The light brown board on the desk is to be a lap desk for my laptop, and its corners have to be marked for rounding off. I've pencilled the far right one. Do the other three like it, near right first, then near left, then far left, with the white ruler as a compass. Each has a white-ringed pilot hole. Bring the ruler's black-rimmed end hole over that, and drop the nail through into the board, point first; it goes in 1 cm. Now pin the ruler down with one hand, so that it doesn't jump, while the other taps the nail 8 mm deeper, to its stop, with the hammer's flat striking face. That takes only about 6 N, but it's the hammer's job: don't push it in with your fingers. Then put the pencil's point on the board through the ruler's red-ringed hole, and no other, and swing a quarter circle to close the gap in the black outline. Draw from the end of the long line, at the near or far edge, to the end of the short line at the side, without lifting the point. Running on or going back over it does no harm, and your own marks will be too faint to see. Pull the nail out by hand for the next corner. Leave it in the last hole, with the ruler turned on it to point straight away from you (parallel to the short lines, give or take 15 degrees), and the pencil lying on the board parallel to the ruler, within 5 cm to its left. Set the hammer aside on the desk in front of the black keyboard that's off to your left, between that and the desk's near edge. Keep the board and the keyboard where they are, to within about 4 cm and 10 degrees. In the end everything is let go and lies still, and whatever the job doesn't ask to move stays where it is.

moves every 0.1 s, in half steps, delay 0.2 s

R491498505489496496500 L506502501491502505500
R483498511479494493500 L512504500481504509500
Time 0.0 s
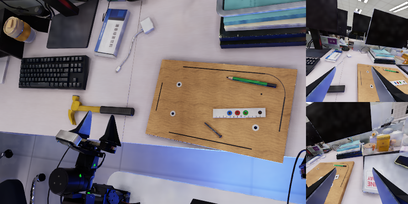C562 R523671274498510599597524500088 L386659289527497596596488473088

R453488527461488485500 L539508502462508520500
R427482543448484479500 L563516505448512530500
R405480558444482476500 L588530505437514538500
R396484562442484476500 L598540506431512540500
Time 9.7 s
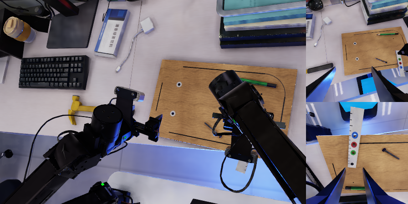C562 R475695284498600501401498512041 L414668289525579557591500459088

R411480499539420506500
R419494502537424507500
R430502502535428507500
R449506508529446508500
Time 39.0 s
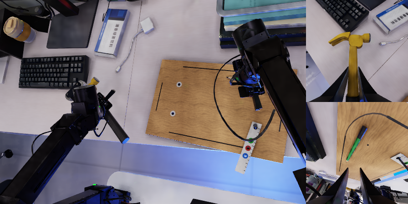C562 R473692313468594510500511401027 L357694307453576545572505569023

R497490535495544507500 L427524486506426513490
R494486531505522505500 L431528482506434515490
R494482529511510504500 L434534477505440518490
R494480529513504504500 L448534475498458516490
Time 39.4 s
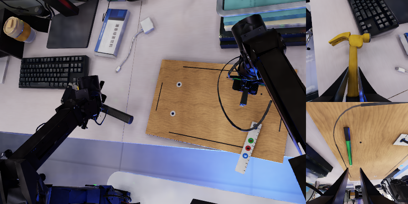C562 R474694315469595507471497404027 L347701311437573528539499592023

R494480527513502504500 L460528478496472517490
R494480527513502504500 L472514478494486515490
R492480527513502504500 L478504477492490513490
R493484523512502502500 L484502474491492509490
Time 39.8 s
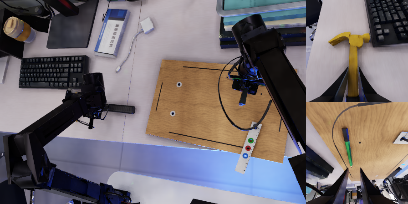C562 R474693315469595507470497405027 L343707312431570519524497597023

R496490515508500501500 L485502470489494508490
R501492508 L485502470489494508490
R501494504 L488502471489494508490
R500494502 L490502471487494508490
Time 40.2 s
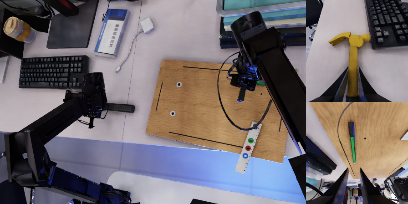C562 R473692318468594512469501405027 L342707312430569520523495597022

R500496502 L490502471489494508490
L491502477489496506490
L494500487493500505490
L497498494
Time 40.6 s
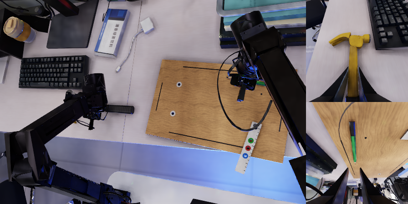C562 R473691318468594512469502405027 L341708310428568516521499598022

L497498496
L495498497
hold
hold
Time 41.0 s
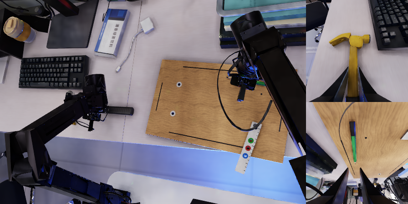C562 R473691318468594512469502405027 L341708309428568515520501598022

hold
hold
R498510500 L500500500502500500525
R500522500 L500500500502500500525
R500542500 L502500502502500498520
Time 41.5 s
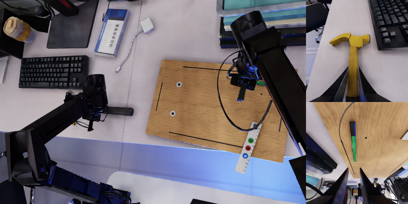C562 R473692318468594513469502405027 L340707309427567514521502598026

R502556498 L509502505501500492500
R500554500 L510480503501500492500
R500550500 L508458501501500494500
R500534500 L508456501501500494500
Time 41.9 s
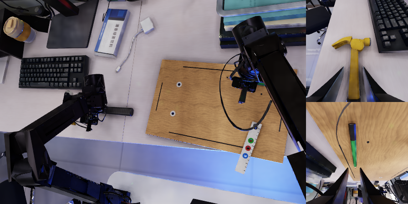C562 R473699318468594513469503405027 L339705309426565513520502598046

R500524498 L508464499499500494500
R502516498 L508484497499500494500
R502514498 L508498499501500494500
R501514496 L508506499501502494500
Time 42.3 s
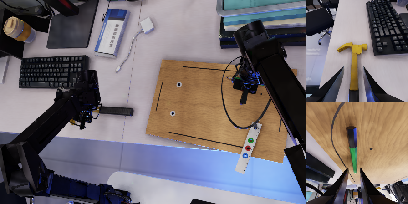C562 R473702319468594514469504405027 L339697309426565514520502598046

R501512496 L508508501501502494500
R501512496 L508508501501500494500
R501512496 L507508503501500494500
R501510496 L506506501
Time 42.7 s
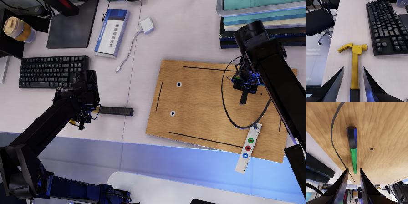C562 R473702319468594514469503405027 L339697308426566514520502598046

R502506498 L504504501
hold
hold
hold
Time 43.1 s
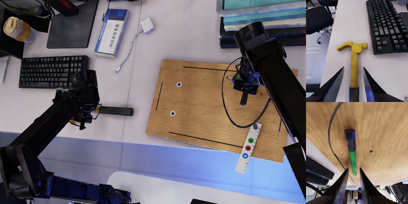C562 R473703318468594513469503405027 L340697309427567514520501598046

hold
R500502498500502500472 L512494496497510496500
R500502500500502500472 L523486495495518495500
R502502502500502498485 L551478489490542487500
R502502502500502498491 L572478483483562480500
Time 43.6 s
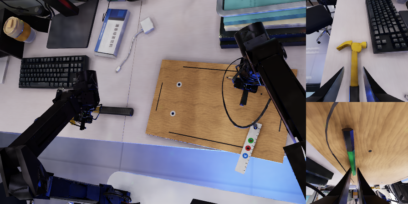C562 R473703318467593513469502405010 L342696308429569517524501597046

R502494500500500498491 L594482478481580479500
R502486498500500498491 L605488474481588481500
R502462488504486499491 L619494470483590482500
R497442478508472503491 L625496470486588484500
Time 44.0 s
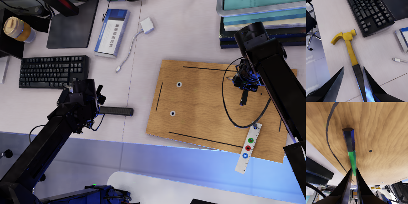C562 R473703318468594513469502405010 L358692303452579537564503577046

R492434473519446507491 L629498467488586488500
R490438471526426510491 L629498467492584489500
R489452465530414510491 L631500467497582490500
R489458463532412511491 L631500467501580490500
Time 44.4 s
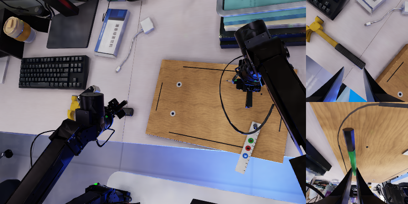C562 R474696315466593512489509401010 L377690297480585549592500538046

R486460462536410513491 L631500467504580489500
R486462460539410515491 L631498469506580489500
R488462459542412514491 L631498471510582488500
R488464457545414516491 L633498470514584488500
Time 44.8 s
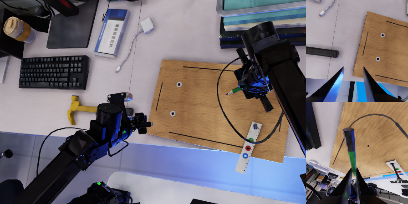C562 R473690307455589508545530416010 L402691289516586549598493482046

R486466458547414515491 L629498471518588487500
R484466460549416517491 L627496471520590485500
R484468458551416519491 L619496472526590482500
R486470458554418520491 L613496473527590480500
